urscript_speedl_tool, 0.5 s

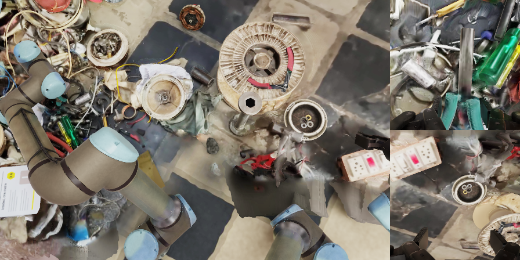R 475 868 186, 2 88 47, -100 -1 7, 87. L -584 1168 398, -8 97 -22, -37 -23 -90, 55. Camera 1280, -3 97 23, 100 4 0

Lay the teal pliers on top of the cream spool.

speedl(in_tool([0.000, 0.000, 0.000, 0.00, 0.00, 0.00]), a=5) # right
rq_move(0) # right
speedl(in_tool([0.022, -0.002, -0.022, 0.04, 0.00, 0.00]), a=5) # left
rq_move(196) # left
